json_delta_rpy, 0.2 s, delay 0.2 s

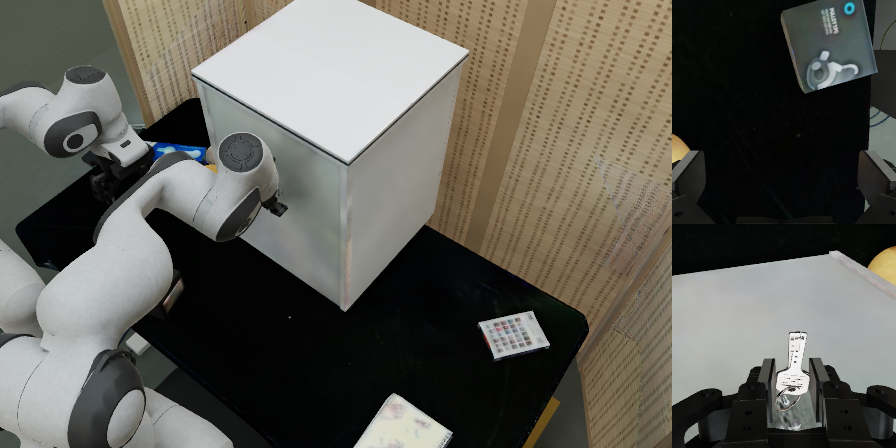R 458 -49 371, 34 29 -89, -1 95 31, 20. L 320 247 300, -2 0 -100, -100 -2 2, 85. Camera -79 -693 1353, 47 39 -79, 64 -77 0

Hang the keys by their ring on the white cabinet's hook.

{"right": {"grip": 0.00}}
